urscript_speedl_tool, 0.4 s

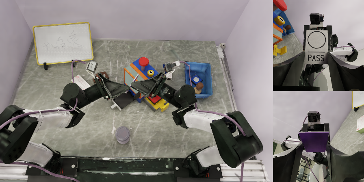R 21 673 438, -85 -24 46, 1 88 47, 56. L -18 678 428, 87 -22 44, 2 -88 -48, 55. Camera 938, 3 86 52, 100 -4 0

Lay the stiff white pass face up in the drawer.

speedl(in_tool([0.003, 0.003, 0.000, -0.01, 0.01, 0.01]), a=5) # right
rq_move(30) # right
speedl(in_tool([0.000, 0.001, -0.001, 0.00, 0.00, 0.00]), a=5) # left
rq_move(135) # left
